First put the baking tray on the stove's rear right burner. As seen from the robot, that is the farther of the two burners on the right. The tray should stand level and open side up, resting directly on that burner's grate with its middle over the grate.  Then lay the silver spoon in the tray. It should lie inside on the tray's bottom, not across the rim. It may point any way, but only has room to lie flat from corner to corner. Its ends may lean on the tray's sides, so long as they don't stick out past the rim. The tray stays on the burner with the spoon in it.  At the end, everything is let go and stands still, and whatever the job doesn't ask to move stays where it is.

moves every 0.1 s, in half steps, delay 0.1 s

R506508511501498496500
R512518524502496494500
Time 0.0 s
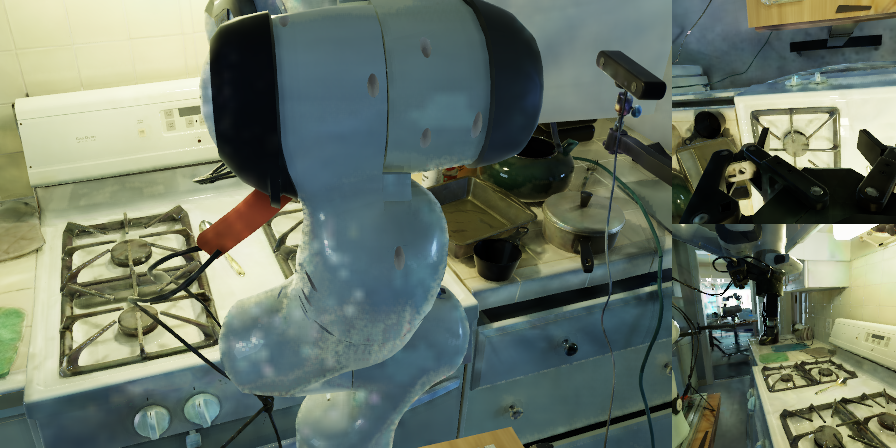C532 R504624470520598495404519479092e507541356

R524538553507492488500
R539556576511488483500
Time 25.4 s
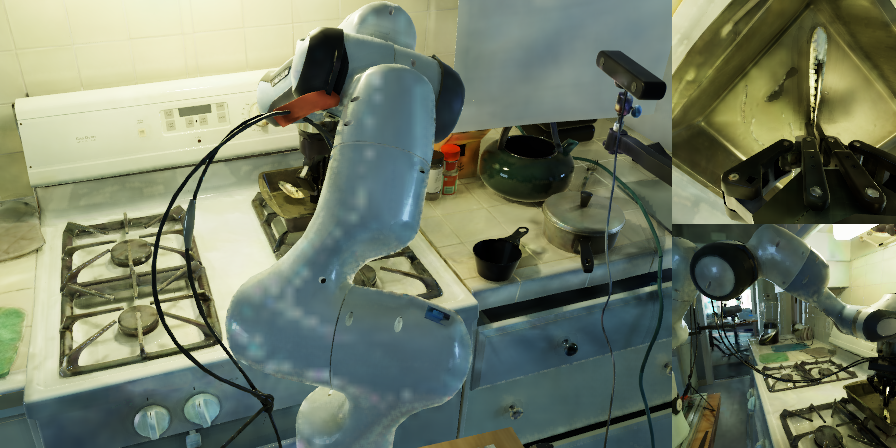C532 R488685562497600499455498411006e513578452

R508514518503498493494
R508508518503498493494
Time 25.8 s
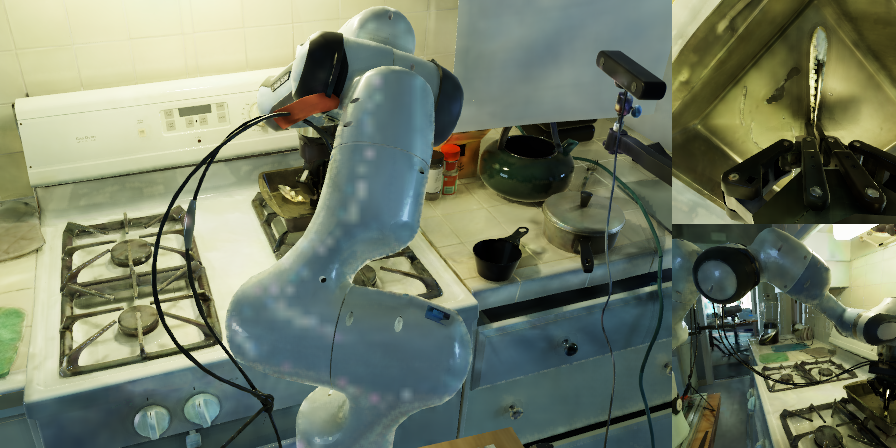C532 R487687563497600499455498411006e513579453

R508506514502498494522
R508506514502498494522
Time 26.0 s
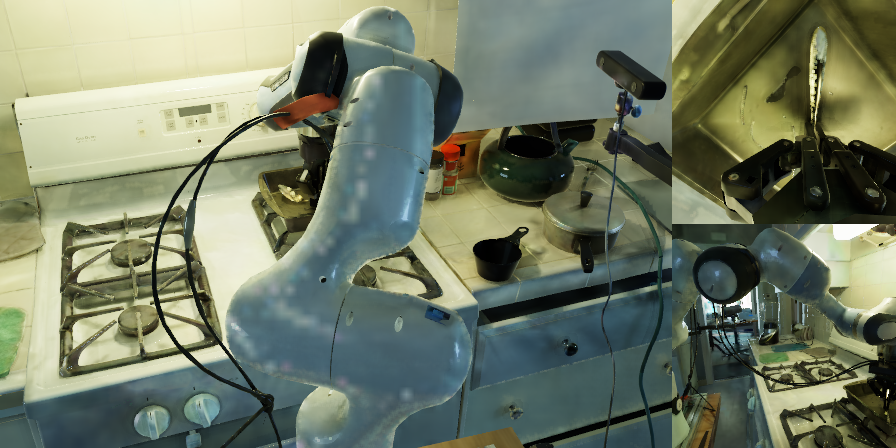C532 R488687563497600499455498410006e513579453

R504506512502498494520
R502504507501498496511
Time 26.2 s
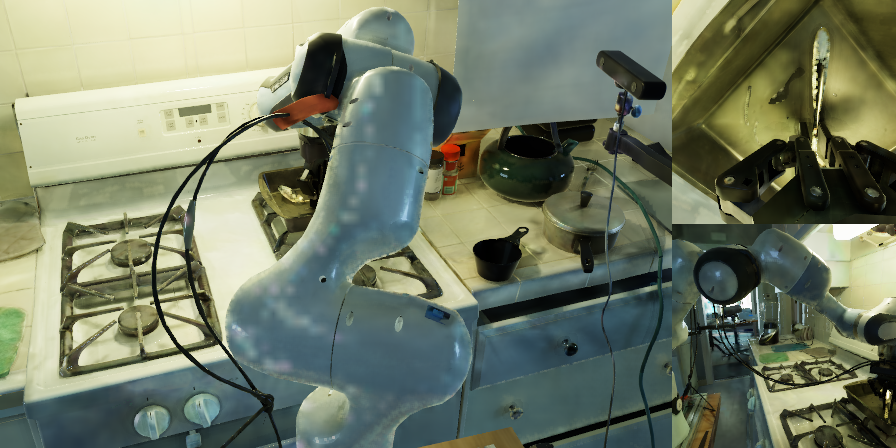C532 R488687564499600500456499410022e512579453

R500504504
hold
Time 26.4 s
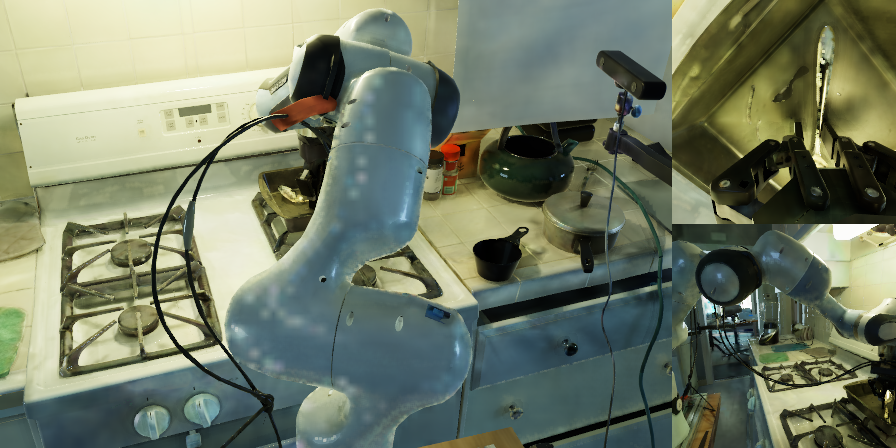C532 R488687564500600500457500410028e512580454

hold
hold
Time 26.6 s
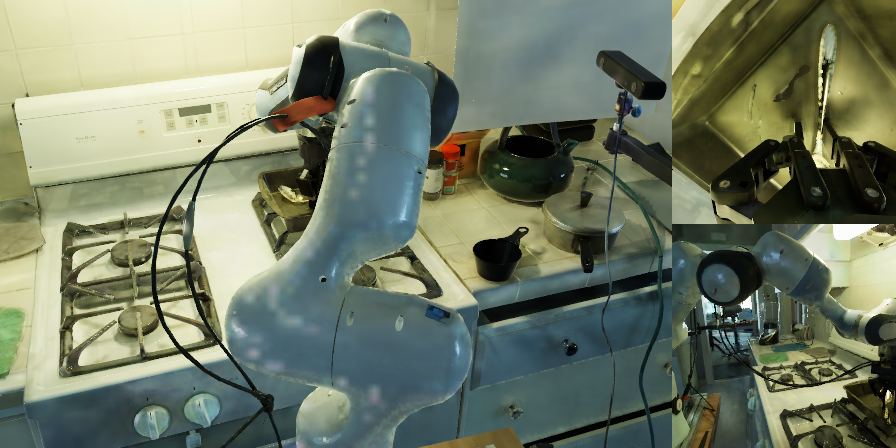C532 R488687565500600500457500410028e512580454

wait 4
R501488496
R501476496
R501448496500502500510
R501422496500500500510
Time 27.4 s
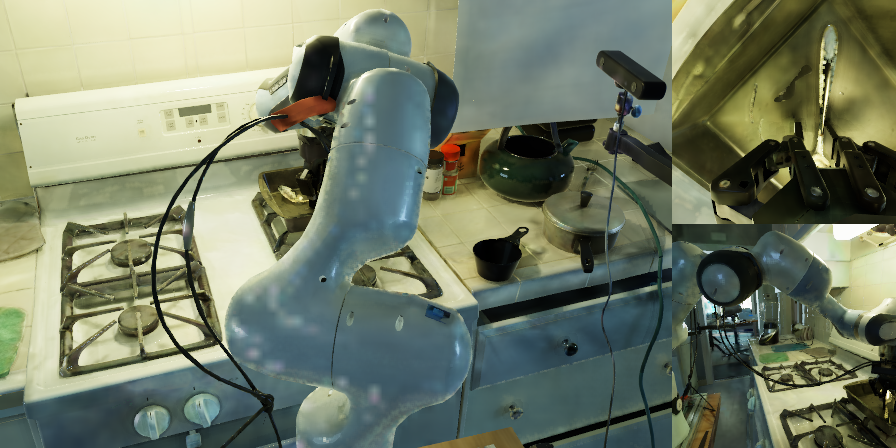C532 R488687565500600501457501410030e512580454

R499390491498500499528
R497368486497500501522
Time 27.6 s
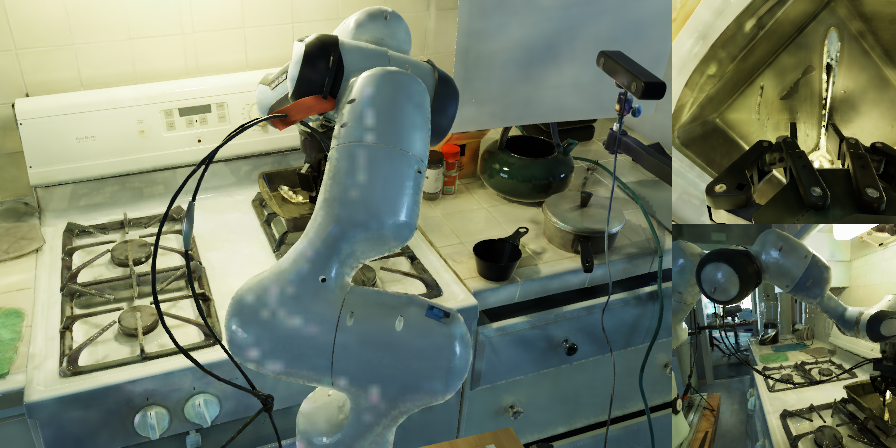C532 R489683566501600502456502410040e512579453

R491366484497500503540
R488374480496500505530
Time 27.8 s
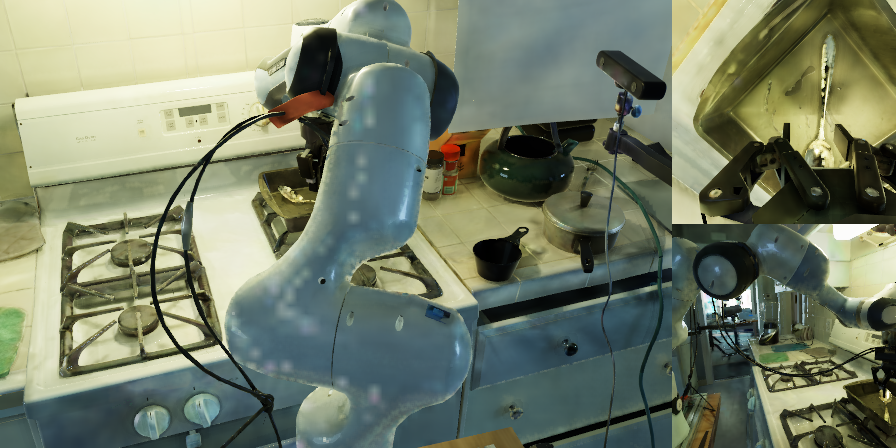C532 R490675567502600502456503410056e511576452

R489398479495498507531
R488420480495498507521
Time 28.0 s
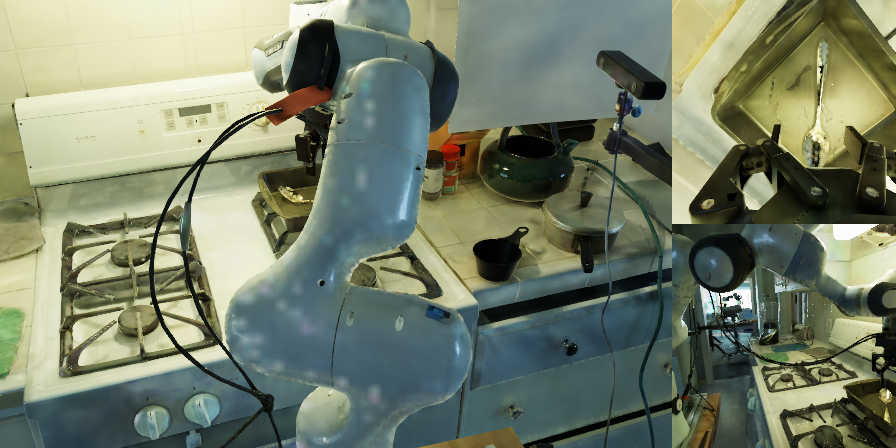C532 R490666567503600502455503411075e510573450

R488450480495496507512
R488470482495496507500
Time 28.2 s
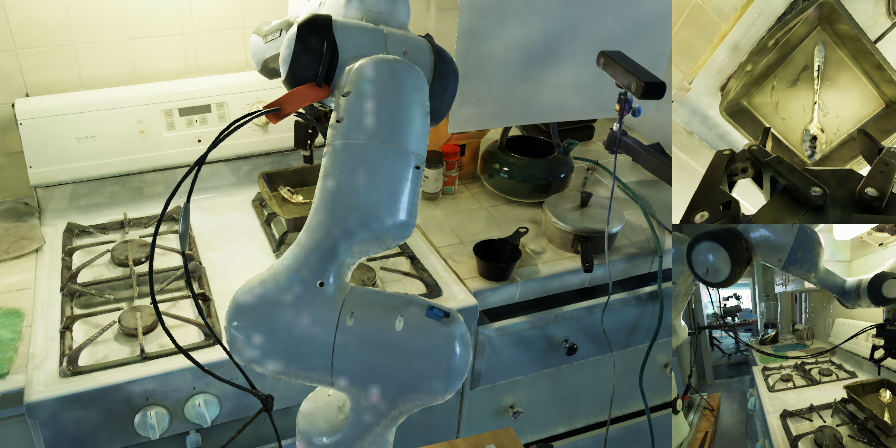C532 R490661567503600502455503411091e510571449

R486482482495496507500
R486486482495496507500
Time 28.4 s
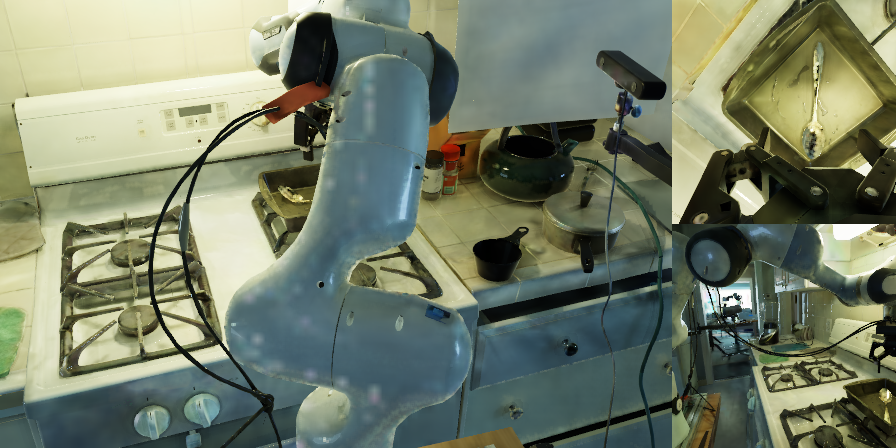C532 R490659567503600502455503411092e510571448

R486486482495496507500
R486486482495498507500
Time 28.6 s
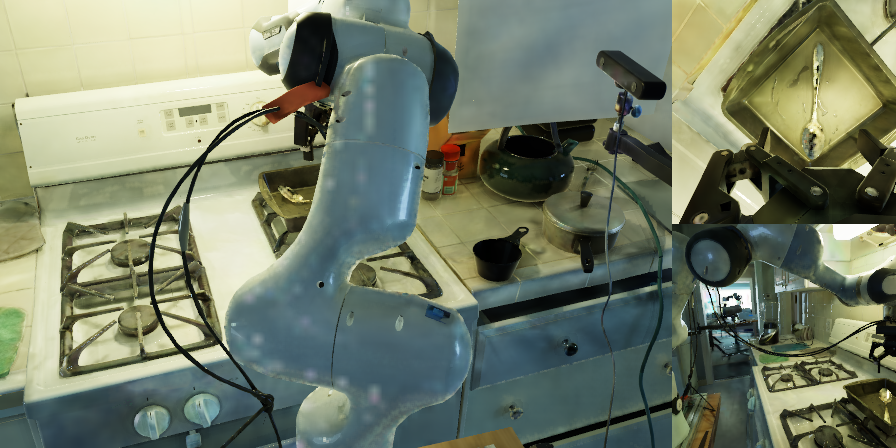C532 R490659567503600502455503411092e510571448

R491486486496498505500
R495486490
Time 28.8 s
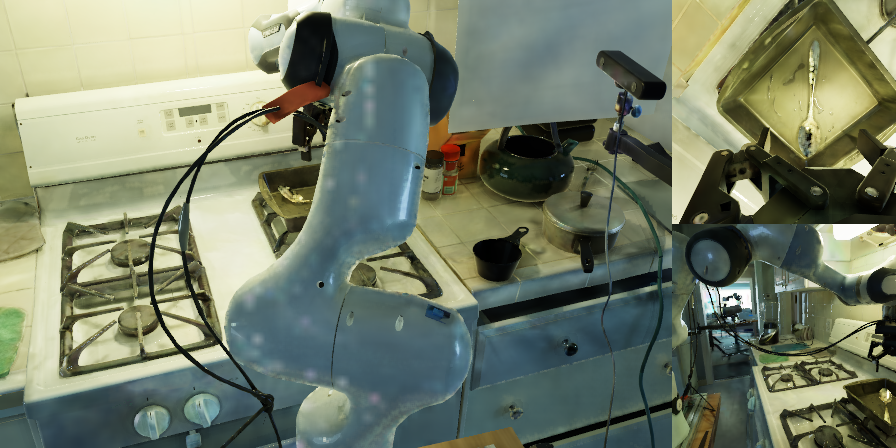C532 R489659566501600501456501410092e510571448

R500490494
R501496496
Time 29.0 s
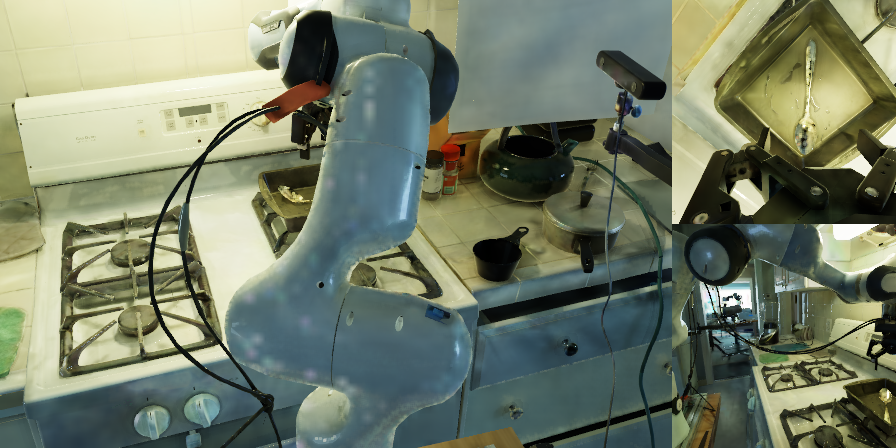C532 R488658565500600500456500410092e510570448

hold
R501504498
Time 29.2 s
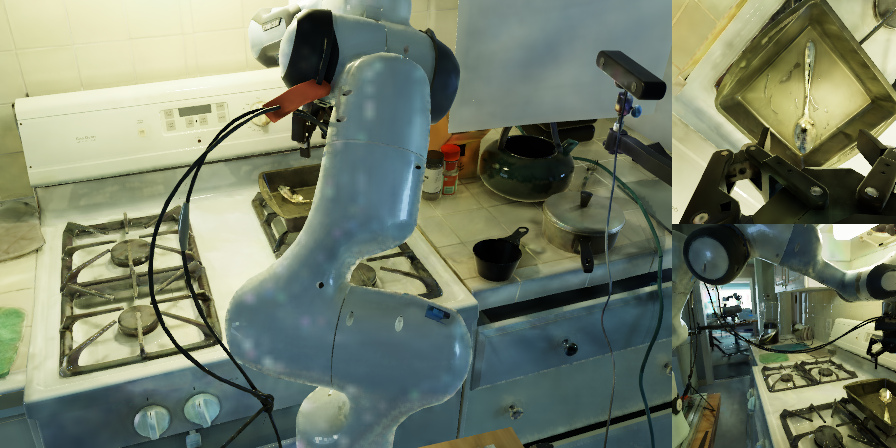C532 R488657565500600500456500410092e510570447

R499506497
R499506497
R498504499
R500504500
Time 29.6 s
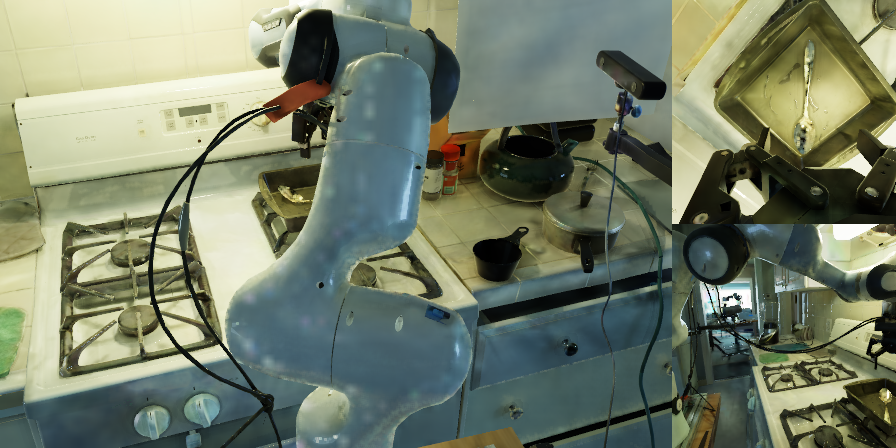C532 R488657565500600500456500410092e510570447

hold
hold
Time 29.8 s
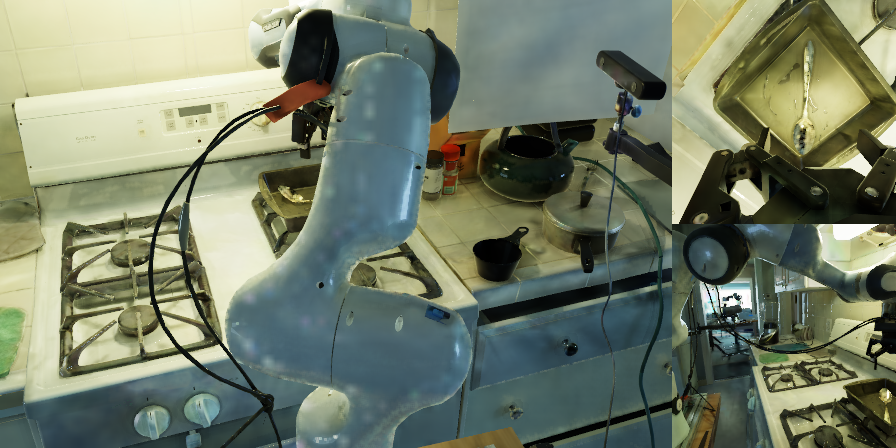C532 R488658564500600500457500410092e510570447

hold
hold
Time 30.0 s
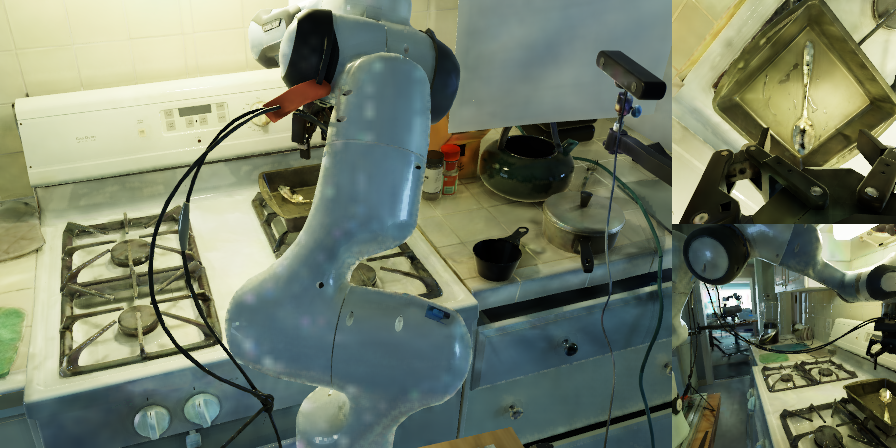C532 R488658564500600500457500410092e510570447

hold
hold
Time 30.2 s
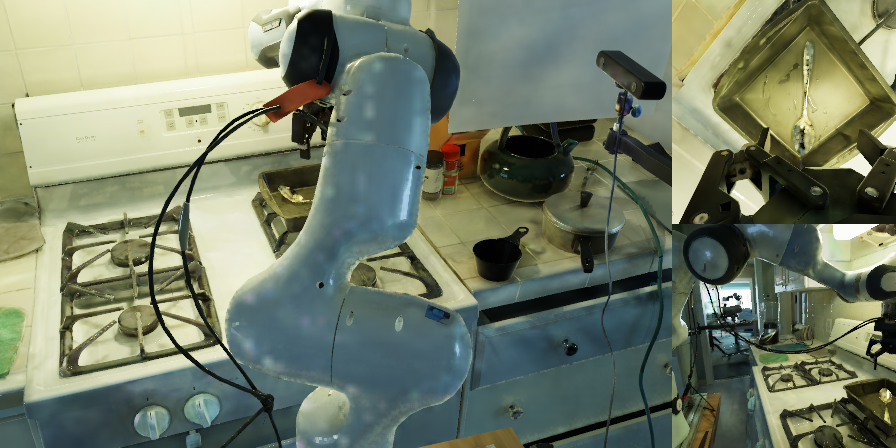C532 R488658564500600500457500410092e510570447

hold
hold
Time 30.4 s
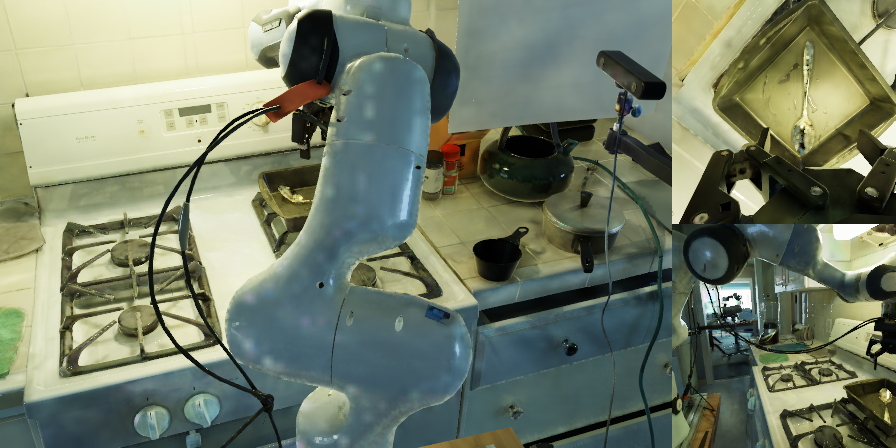C532 R488658564500600500457500410092e510570447

hold
hold
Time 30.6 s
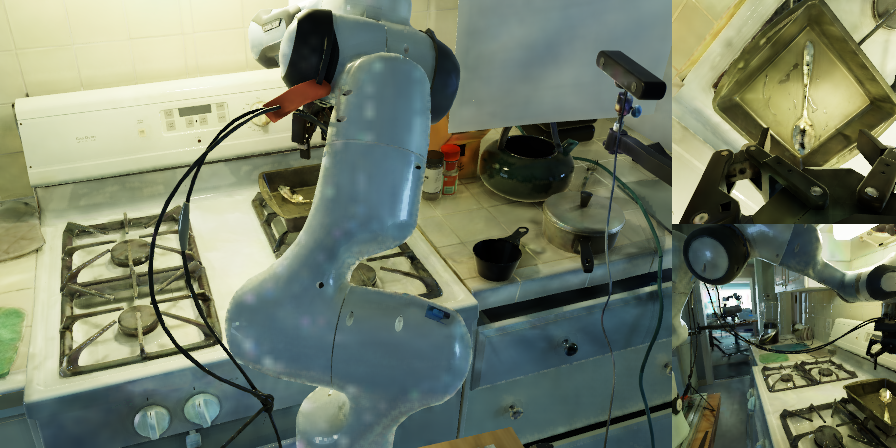C532 R488658564500600500457500410092e510570447

hold
hold
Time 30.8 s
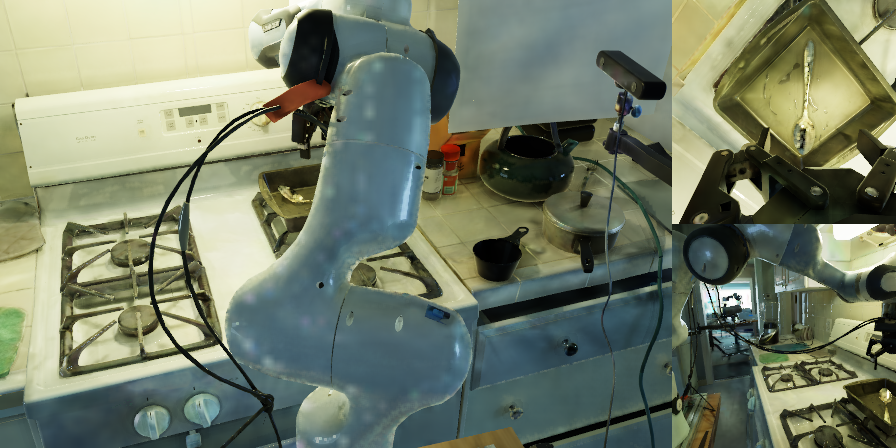C532 R488658564500600500457500410092e510570447

done
